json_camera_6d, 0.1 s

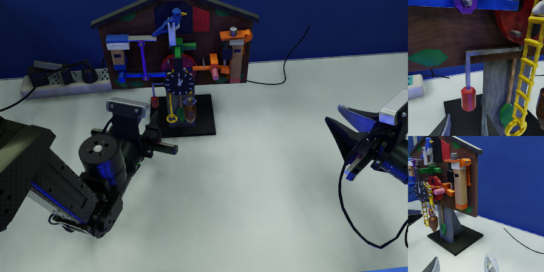R 223 -31 614, -69 -58 42, 72 -51 47, 34. L -112 -43 745, 27 -71 65, 96 20 -19, 27. Camera 618, 0 -68 -73
{"right": {"position": [0.223, -0.031, 0.614], "rotation": [0.061, -0.631, -0.774, 0.717, -0.512, 0.473], "gripper": 0.034}, "left": {"position": [-0.112, -0.043, 0.745], "rotation": [-0.006, -0.672, -0.741, 0.963, 0.197, -0.186], "gripper": 0.027}}

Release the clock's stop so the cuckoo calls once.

{"right": {"position": [0.223, -0.031, 0.614], "rotation": [0.061, -0.631, -0.774, 0.717, -0.512, 0.473], "gripper": 0.034}, "left": {"position": [-0.109, -0.053, 0.755], "rotation": [-0.006, -0.674, -0.739, 0.962, 0.197, -0.187], "gripper": 0.028}}
